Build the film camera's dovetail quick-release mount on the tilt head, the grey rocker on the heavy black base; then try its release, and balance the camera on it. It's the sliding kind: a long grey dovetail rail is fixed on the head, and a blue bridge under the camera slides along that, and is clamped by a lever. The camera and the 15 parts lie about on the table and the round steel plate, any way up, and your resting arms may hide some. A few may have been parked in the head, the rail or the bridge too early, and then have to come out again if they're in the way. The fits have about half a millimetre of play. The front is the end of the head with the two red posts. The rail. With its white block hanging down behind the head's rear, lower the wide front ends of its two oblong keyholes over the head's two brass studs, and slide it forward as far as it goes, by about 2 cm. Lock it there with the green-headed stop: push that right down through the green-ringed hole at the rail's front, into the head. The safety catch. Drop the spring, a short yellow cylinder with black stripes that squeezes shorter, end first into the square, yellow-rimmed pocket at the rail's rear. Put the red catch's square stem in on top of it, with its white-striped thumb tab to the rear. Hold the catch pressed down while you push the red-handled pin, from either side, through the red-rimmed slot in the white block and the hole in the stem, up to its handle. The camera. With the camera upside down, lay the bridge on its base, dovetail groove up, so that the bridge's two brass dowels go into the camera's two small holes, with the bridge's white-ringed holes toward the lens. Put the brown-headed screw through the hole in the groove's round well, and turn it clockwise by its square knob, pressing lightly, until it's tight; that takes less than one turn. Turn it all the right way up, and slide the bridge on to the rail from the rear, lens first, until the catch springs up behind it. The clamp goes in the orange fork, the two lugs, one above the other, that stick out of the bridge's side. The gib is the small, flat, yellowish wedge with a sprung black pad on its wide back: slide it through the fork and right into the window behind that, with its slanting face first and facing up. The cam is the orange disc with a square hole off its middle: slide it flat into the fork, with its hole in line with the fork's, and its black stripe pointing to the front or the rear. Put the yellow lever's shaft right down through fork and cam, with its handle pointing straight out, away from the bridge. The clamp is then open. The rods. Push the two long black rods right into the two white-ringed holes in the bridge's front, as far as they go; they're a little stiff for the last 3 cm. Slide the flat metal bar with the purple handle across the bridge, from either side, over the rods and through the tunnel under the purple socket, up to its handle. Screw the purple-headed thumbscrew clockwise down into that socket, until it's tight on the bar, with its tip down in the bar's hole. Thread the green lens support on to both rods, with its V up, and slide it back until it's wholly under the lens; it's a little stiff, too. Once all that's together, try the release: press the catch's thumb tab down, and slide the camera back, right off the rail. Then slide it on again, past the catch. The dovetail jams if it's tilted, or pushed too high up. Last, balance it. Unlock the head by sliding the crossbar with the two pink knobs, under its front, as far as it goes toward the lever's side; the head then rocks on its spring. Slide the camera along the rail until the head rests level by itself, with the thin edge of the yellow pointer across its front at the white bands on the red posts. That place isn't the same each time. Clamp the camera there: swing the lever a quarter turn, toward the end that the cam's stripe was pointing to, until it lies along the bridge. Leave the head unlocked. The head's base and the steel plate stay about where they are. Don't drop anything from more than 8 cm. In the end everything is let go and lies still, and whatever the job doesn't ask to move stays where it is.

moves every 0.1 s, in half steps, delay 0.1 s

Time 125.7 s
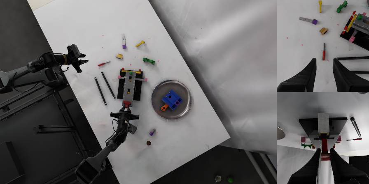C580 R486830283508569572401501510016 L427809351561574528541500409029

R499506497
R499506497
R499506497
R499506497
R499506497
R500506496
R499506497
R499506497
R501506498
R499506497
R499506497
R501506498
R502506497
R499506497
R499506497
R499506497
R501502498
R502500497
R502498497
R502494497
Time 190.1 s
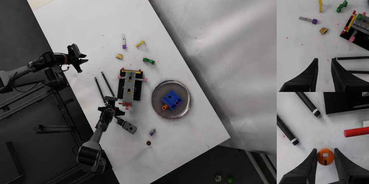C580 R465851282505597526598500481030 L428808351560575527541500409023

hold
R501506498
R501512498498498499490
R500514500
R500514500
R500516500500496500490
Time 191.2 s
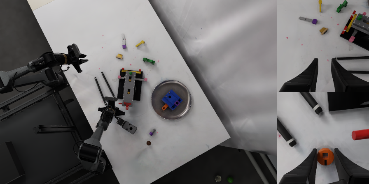C580 R464856281504597525599500484030 L428808351560575527541500409023

R500506500
R501506498
R502506497
R502504497
R500506496
R500506496
R502506497
R500500500500500500490
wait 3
R500500500500500500516
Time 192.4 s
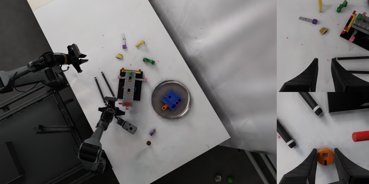C580 R464857282504596526599500484030 L428808351560575527541500409023

R500500500500500500516
R500500500500500500511
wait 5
R501478494
R501454487
R497426489508500498500
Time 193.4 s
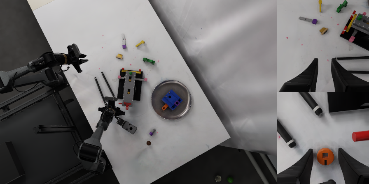C580 R464856282504596526599500484044 L428808351560575527541500409023

R494408494515498494500
R517388511525502491511
R540376522531508490511
R578374532532518488506
R609374535532526488500
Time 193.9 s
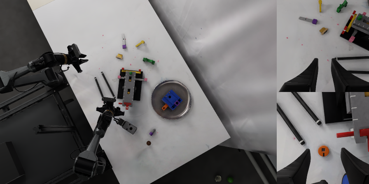C580 R466836284508591540598499482055 L428808351560575527541500409023

R631386527526530490500
R642396517521532491500
R648410505516532493500
R653422496511534492500
R656438486507534495500
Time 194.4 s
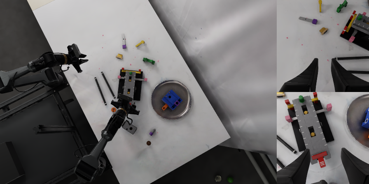C580 R494815289525582552592497461055 L428808351560575527541500409023

R657448477506532497500
R660460468504532497500
R659468460503532499500
R659482456502530501500
R658494450501528503500
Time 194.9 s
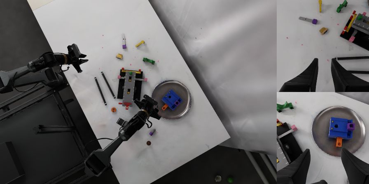C580 R527807285538579548580497440055 L428808351560575527541500409023

R652520452497526505500
R647542458495522509500
R615578486493514512500
R586604509490506513500
R543600531490498513500
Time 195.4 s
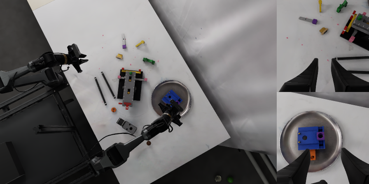C580 R557817278541582539569499428055 L428808351560575527541500409023

R511586543491492511500
R504562541496492507500
R510548540499494502500
R511522525
R509502512
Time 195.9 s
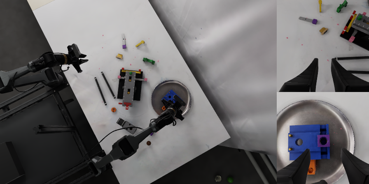C580 R561837286533587536572501430055 L428808351560575527541500409023

R509486505
R507480504
R507480504
R507482504
R507480504
R507482504
R507482504
R507480504
R507482504
R507482504
R507482504
R508482502
R508482502
R506484501
R505484503
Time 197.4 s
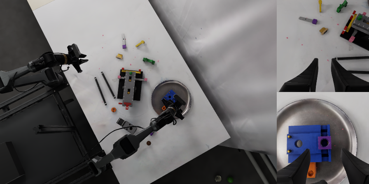C580 R561838286533587536572501431055 L428808351560575527541500409023

R505484503
R505484503
R504486500
R504488500
R504488500
R504488500
R504488500
R504488500
R510500508
R512512511
R514520512
R509518509
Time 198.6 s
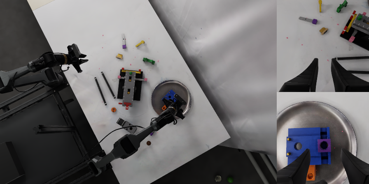C580 R562839287534587536572501431055 L428808351560575527541500409023

R509514509
R509508509
R510508510
R509510509
R509510509
